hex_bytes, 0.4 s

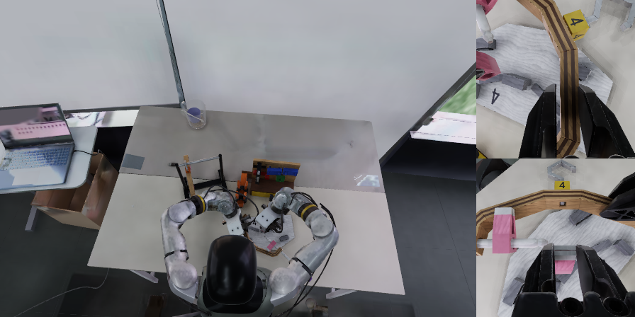R 96 1031 309, -36 85 -39, -71 2 70, 15. L 22 1062 307, 44 82 -36, -89 33 -31, 14. Camera 1136, 0 86 51, 100 0 0

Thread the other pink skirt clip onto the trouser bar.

7FA8017FA800800800FFF800800800800800800FFF
